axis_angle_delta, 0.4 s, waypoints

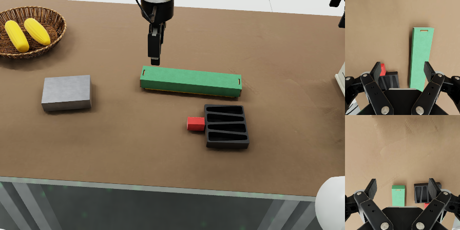R 472 -405 289, -1 0 -100, -100 6 1, 87. L 448 17 173, 2 -1 -100, 100 -6 2, 84. Camera -246 -17 721, 66 -1 -75, 3 -100 4

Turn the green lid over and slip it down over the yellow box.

right position: 0.0 0.0 0.0; gripper: 8.8
left position: -1.8 1.8 1.2; rotation: 0.35 0.93 0.12 1.0; gripper: 8.4
